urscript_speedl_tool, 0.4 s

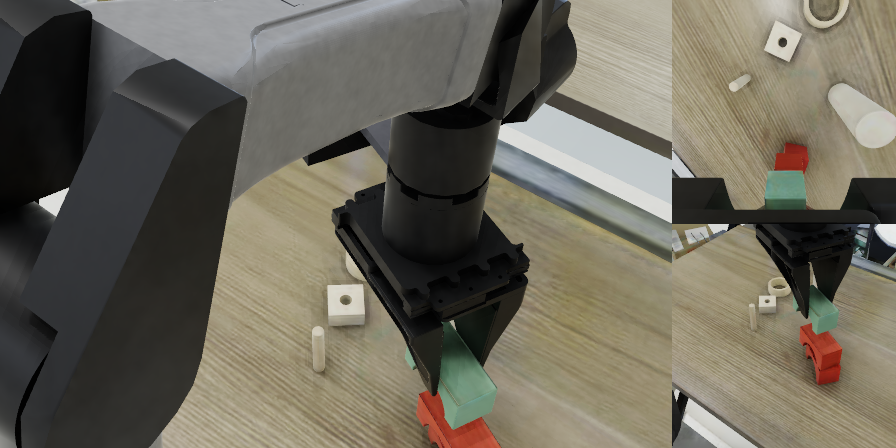R 73 508 315, -2 100 -4, 89 4 45, 27. Camera 610, 0 76 65, 100 0 0

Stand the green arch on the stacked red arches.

speedl(in_tool([-0.018, 0.006, 0.018, -0.01, 0.01, 0.05]), a=5)
rq_move(201)
